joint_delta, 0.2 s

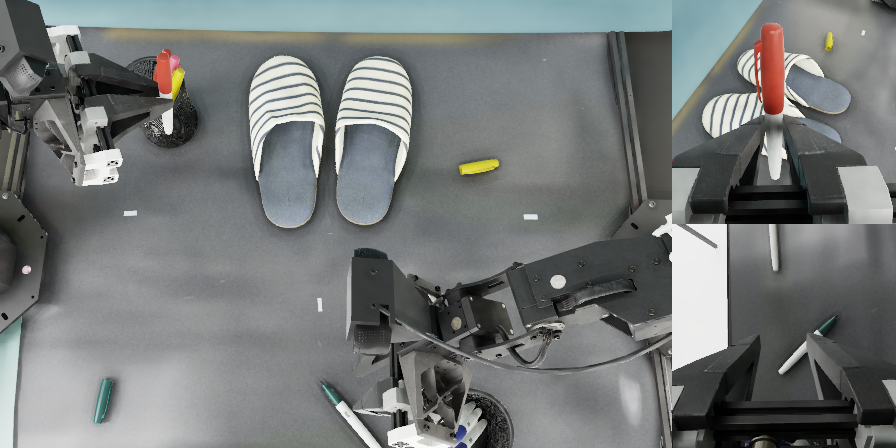R joints 16 -6 28 16 27 12, -148 -43 185, -30 61 -74, 92 0 -38, 32. L joints 23 -40 56 3 11 -3, 129 166 244, 36 -82 -45, -92 -40 0, 10. Camera -159 -21 784, 28 1 -96, 2 -100 -1

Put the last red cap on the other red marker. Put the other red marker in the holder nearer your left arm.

R489533462513554516501 L554507502508510488490
